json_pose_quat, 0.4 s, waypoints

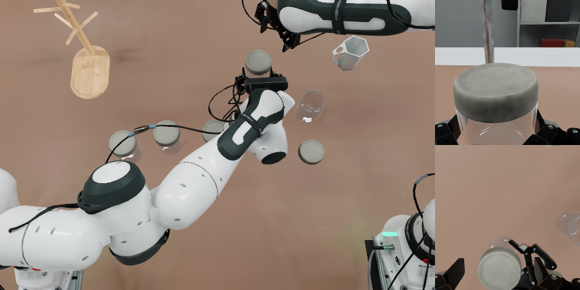R 548 -144 223, 2 0 -100, -76 -65 -1, 89. L 533 -103 104, 97 5 -24, 5 -100 0, 85. Camera -91 17 1042, 36 1 -93, -1 -100 -1
{"right": {"position": [0.548, -0.144, 0.223], "rotation": [0.002, -0.909, 0.417, -0.011], "gripper": 0.089}, "left": {"position": [0.533, -0.103, 0.104], "rotation": [0.017, -0.789, -0.019, -0.614], "gripper": 0.085}}

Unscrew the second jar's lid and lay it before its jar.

{"right": {"position": [0.551, -0.130, 0.201], "rotation": [0.001, -0.911, 0.413, 0.003]}, "left": {"position": [0.545, -0.110, 0.106], "rotation": [0.016, -0.787, -0.022, -0.616], "gripper": 0.044}}
